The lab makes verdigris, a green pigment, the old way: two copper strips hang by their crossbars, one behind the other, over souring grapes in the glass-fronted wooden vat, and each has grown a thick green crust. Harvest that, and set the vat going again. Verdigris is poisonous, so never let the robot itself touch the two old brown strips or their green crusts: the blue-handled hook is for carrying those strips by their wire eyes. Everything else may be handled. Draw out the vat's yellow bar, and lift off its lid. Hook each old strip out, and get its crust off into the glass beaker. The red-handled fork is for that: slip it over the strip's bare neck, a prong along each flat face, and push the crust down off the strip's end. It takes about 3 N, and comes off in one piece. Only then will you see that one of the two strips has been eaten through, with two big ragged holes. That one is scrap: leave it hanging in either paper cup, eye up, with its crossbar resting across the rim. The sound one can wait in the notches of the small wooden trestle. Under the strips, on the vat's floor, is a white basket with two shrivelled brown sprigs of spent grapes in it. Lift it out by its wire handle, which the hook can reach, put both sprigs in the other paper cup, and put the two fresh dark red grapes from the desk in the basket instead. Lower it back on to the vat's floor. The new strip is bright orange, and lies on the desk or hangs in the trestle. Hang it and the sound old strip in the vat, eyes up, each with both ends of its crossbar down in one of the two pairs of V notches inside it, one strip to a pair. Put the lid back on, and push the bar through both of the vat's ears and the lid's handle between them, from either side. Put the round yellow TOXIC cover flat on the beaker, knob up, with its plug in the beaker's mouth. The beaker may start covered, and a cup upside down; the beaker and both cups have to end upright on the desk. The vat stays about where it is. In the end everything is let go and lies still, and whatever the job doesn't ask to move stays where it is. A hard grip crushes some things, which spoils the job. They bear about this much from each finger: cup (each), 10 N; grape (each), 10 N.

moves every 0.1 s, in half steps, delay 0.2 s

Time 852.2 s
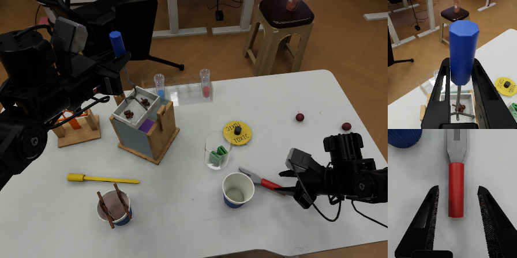C557 R554660309441575529543499590040 L463582341554513583584498446020

L477474456502516498490
L482472440504526499490
L476468439504522499490
L485472435504524499490
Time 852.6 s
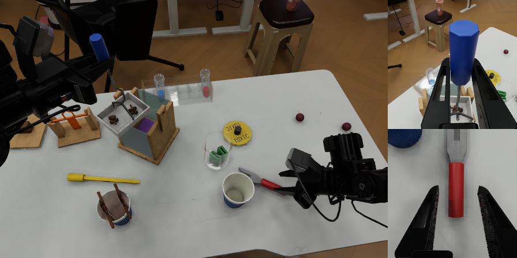C557 R554660309441575529543499590040 L459578331566512574575497434020

L496482426505530497490
L497490445502522498490
L510502451504520499490
L526512444504528499490
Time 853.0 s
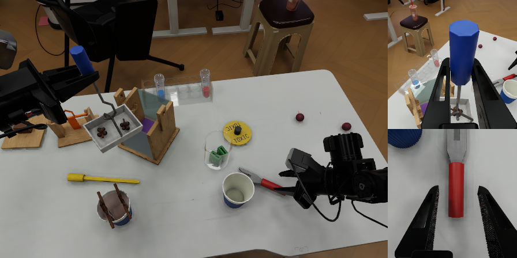C557 R554660309441575529543499590040 L459575320577510563563497422020

L525512447504524501490
L531520459502518500490
L546528457504520499490
L554538455502522498490
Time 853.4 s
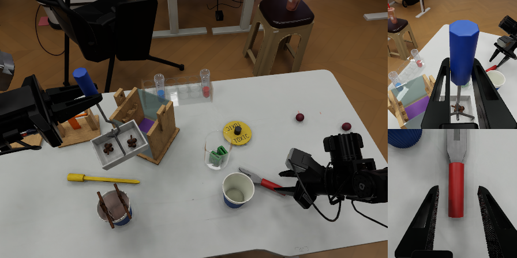C557 R554660309441575529543499590040 L465579310587508549549498413020

L536528470500516500490
L537530476502512500490
L545536475504510501490
L556550471500512502490
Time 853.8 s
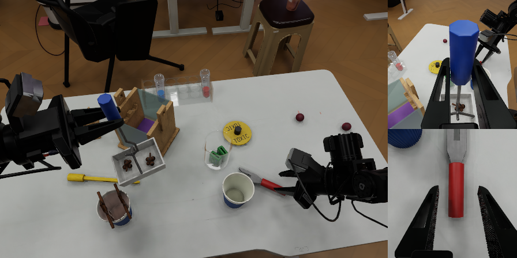C557 R554660309441575529543499590040 L473586305591507540540499408020

L538534480500510500490
L538532482502506500490
L543542485502504500490
L552554479500506502490
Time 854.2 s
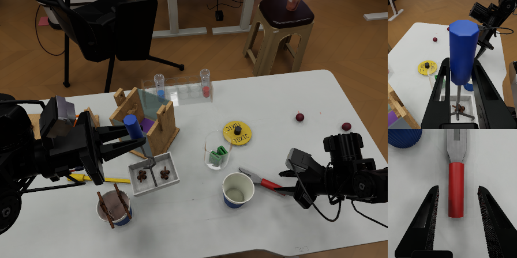C557 R554660309441575529543499590040 L481594301593508536536500407020

L535540486
L535542488498502502490
L539546488502498502490
L545556485500498502490
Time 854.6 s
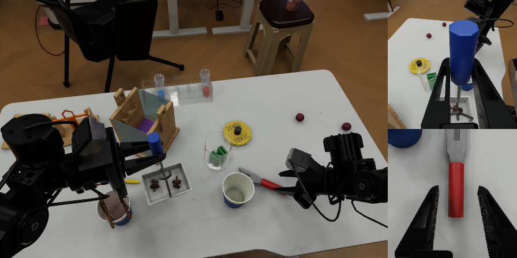C557 R554660309441575529543499590040 L489602299593509535536500407020

L533544487
L524538490498498502490
L519532493500494502490
L520528491500494502490
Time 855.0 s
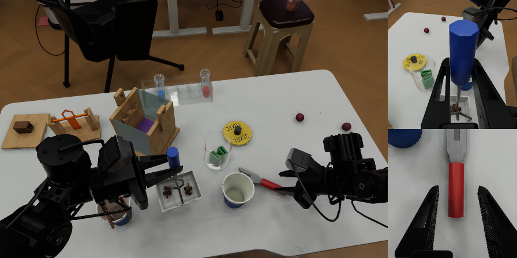C557 R554660309441575529543499590040 L495612298592512538538500408020

L515526492
L514518492500498500490
L511516496
L509512495500498500490
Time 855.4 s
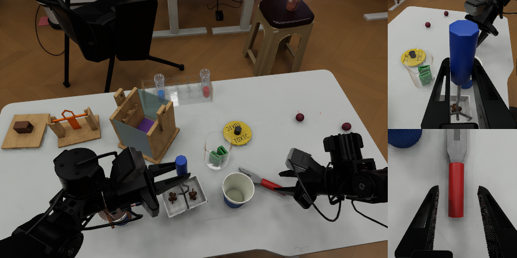C557 R554660309441575529543499590040 L497617297590513541541499409020

L507510497
L509510495502498500490
L509510497
L507508495
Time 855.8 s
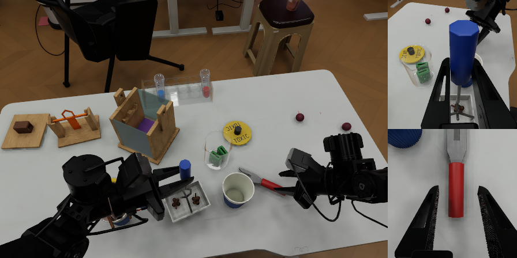C557 R554660309441575529543499590040 L498619297589514543543500410020

hold
L500496498
L500494500
L500494500
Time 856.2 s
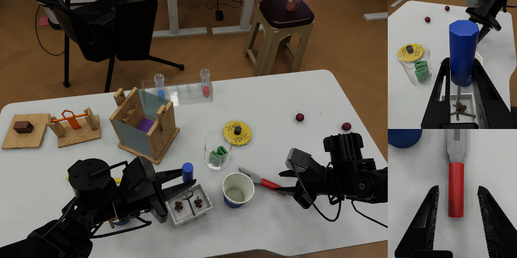C557 R554660309441575529543499590040 L499621296589514543543500410020

L500496500
hold
hold
hold
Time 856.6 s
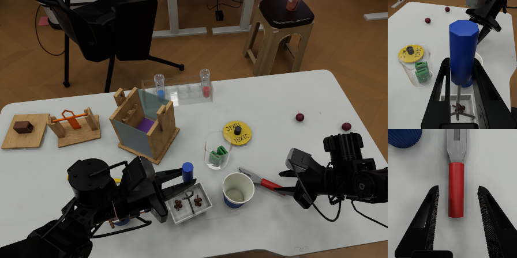C557 R554660309441575529543499590040 L499621296589514543543500410020

hold
L504514503497498504490
L509530506494498509490
L511542506494500511490
L511542506496500510490
L508538503497500506490
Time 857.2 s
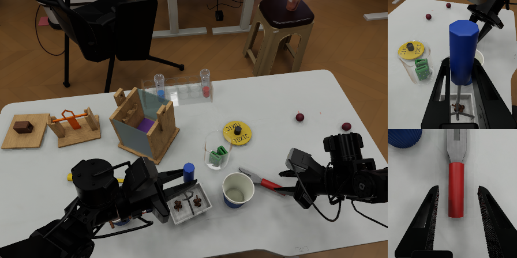C557 R554660309441575529543499590040 L500625297588519543544500410020

L504532501
L502532500
L500536500
L500528498
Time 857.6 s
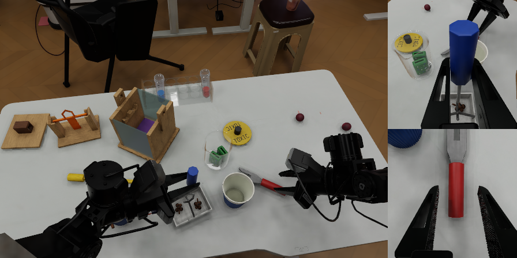C557 R554660309441575529543499590040 L501629298588519544544501410020

L500520498
L500510498
L500508498
L513506504
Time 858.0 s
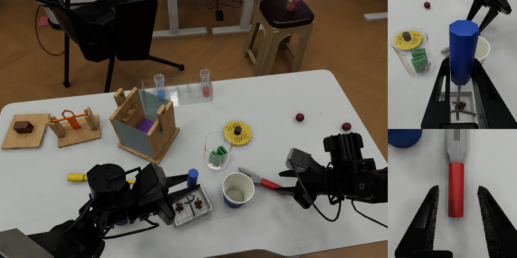C557 R554660309441575529543499590040 L501632298588519543544500410020

L528504513
L536500516
L536500516
L523502510
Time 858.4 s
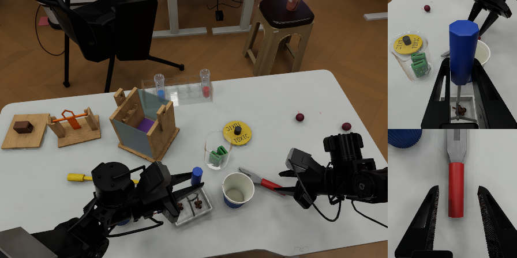C557 R554660309441575529543499590040 L506631300588520543544501410020

L510504504
L502488502
L500468500
L502442500
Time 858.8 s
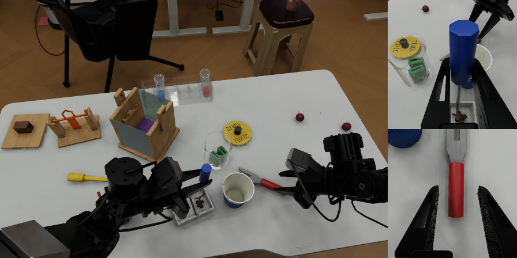C557 R554660309441575529543499590040 L508631301588521543544500410020

L502428500
L502452502
L500480502
hold
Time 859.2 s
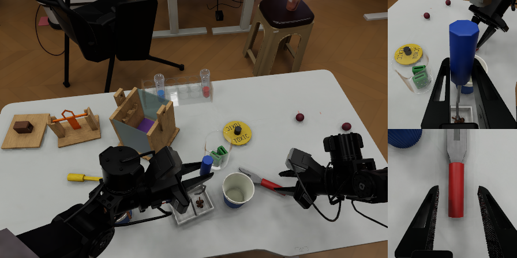C557 R554660309441575529543499590040 L508619301588519543544501410020

L500510500
L500508500
L500508500
L500506500
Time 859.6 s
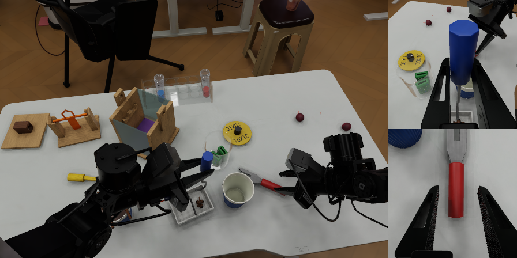C557 R554660309441575529543499590040 L508619300588519543544501410020

hold
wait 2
R496472489 L476490510500496500490
R490444478 L450478520500494502490
R486424477502498500500 L434472529500492500490
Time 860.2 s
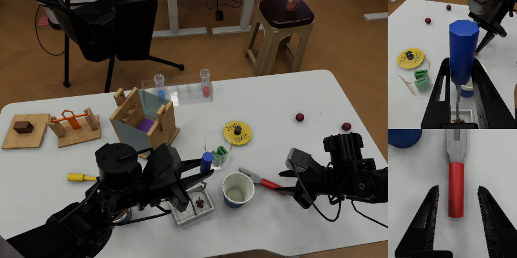C557 R554660308441576528543501590040 L507620301588520543544500410020

R488446486 L456468521504494499490
R482452487500498498491 L458472519504494501490
R475444480498498498491 L448472520502494500490
R467430478500496498495 L434464527504490499490
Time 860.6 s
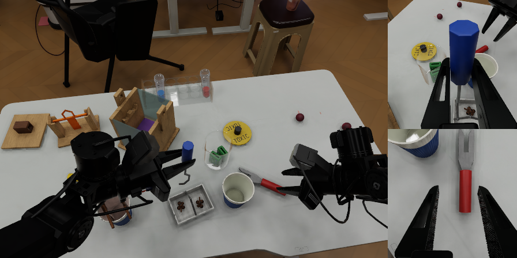C557 R551648304441577526543503590035 L496616305585522547548499413020

R478450488 L456470519504494499490
R467458488500494498500 L459472517502494500490
R454458484497496493500 L448472521502494500490
R440450482499492494500 L434464527504490499490
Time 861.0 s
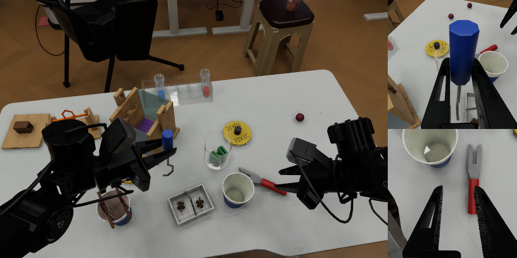C557 R545638301443578524542503591032 L487612309583522551552499415020

R459466489500492498500 L456472519504494499490
R455482492497494493500 L457474517504494501490
R439488492494494489500 L448472521502494500490
R421486489492488488500 L432464527502490498490
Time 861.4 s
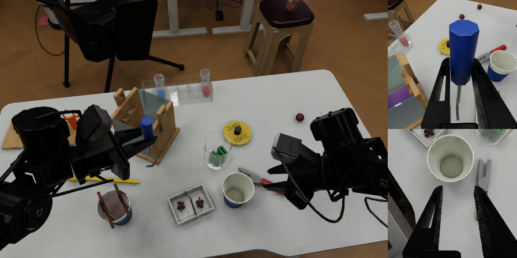C557 R538632299445581522541503591032 L479608313581522554556499417020

R448490493495492493500 L456474519504494499490
R450504498496492489500 L457476517504494501490
R441518498493492483500 L448474520502494500490
R421522499491488482500 L434466529502490498490
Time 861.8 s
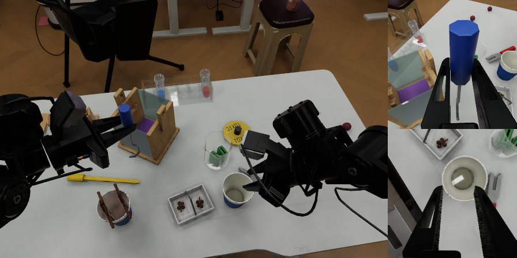C557 R527631298451585516537504593032 L469603317579521558559499420020

R450518498494492489500 L456476519504494499490
R458528499494492487500 L483488507
R456540499493492481500
R445550501491490480500
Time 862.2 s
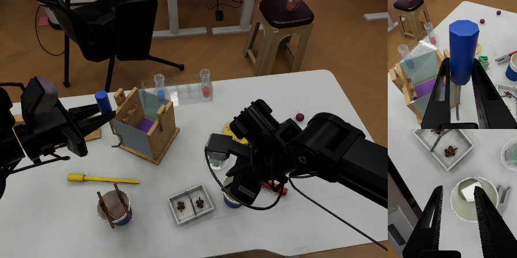C557 R516635298459591509532505595032 L460598320576519562564500423020

R458562497488488476500
R472562497490490476500
R478558498491492480500
R486534498494494489500
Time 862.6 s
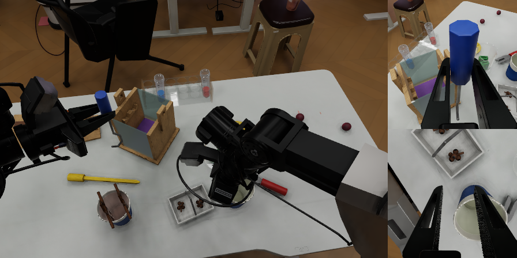C557 R508647298475597499526508596032 L460598320576519562563501423020

R492528499495494491500
R496528497496494489500
R497528495496494489500
R497528495495496491500
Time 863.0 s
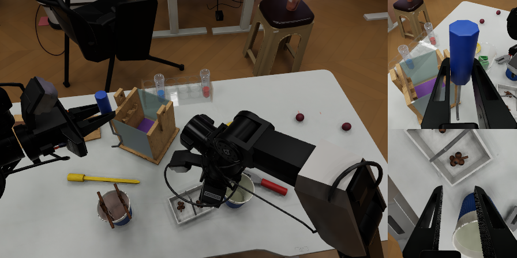C557 R507652298481598495524509597032 L460598320576519562563501422020

R496522497497496493500
R498516498499496494500
R498516498499496494500
R496516497499496494500
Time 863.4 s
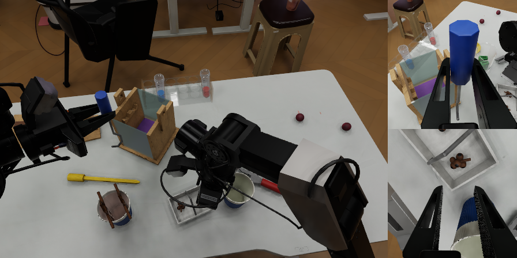C557 R507658297487599492522511597032 L460598320576519562563501422020

R496516497499498496500
R498510498498498498500
R498504498
hold
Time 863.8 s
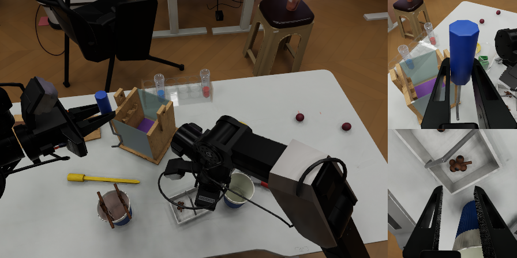C557 R506660297489599491522511597032 L460598320576519562563501422020

hold
hold
R494508501502484500500
R489516504502468502500
R485526506502470502500
